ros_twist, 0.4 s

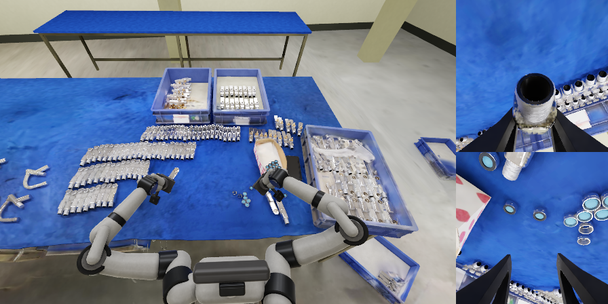R 430 -179 127, 42 11 -90, -69 69 -23, 42. L 476 304 105, 59 -3 -81, 39 89 25, 28. Camera -69 18 1013, 63 -3 -77, -4 -100 2

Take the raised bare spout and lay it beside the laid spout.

right_twist: {linear: {x: -0.057, y: -0.064, z: -0.036}, angular: {x: 0.08, y: 0.25, z: -0.42}}
right_gripper: {position: 0.044}
left_twist: {linear: {x: -0.035, y: 0.107, z: -0.030}, angular: {x: -0.22, y: 0.10, z: 0.47}}
left_gripper: {position: 0.000}
